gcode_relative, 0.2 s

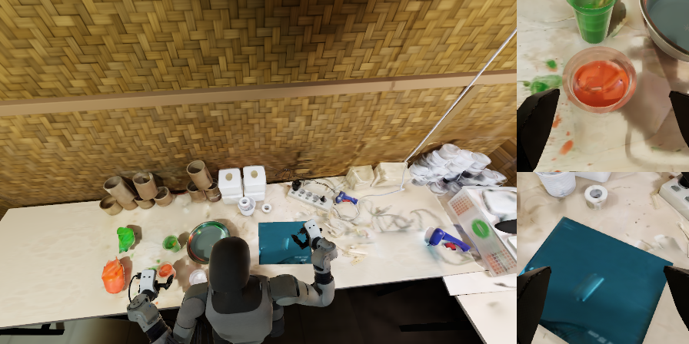R 236 -264 193, 70 37 -61, 42 -90 -6, 82. L 116 341 120, 75 -11 -65, -12 -99 4, 82. Camera -115 -58 1088, 61 -4 -79, -7 -100 -1

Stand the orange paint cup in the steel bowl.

T2 G91 G1 X-1.8 Y2.5 Z-2.3 A0.3 B0.7 C0.1 S81.8
